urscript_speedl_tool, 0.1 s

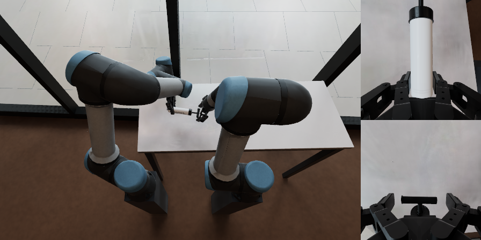R 84 1010 584, -41 91 7, -18 0 -98, 85. L -63 1015 613, 13 89 -44, -17 -41 -89, 33. Camera 1086, -2 88 47, 100 2 0

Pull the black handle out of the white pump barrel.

speedl(in_tool([0.000, 0.000, 0.000, 0.00, 0.00, 0.00]), a=5) # right
rq_move(12) # right
speedl(in_tool([0.000, 0.000, 0.000, 0.00, 0.00, 0.00]), a=5) # left
rq_move(254) # left
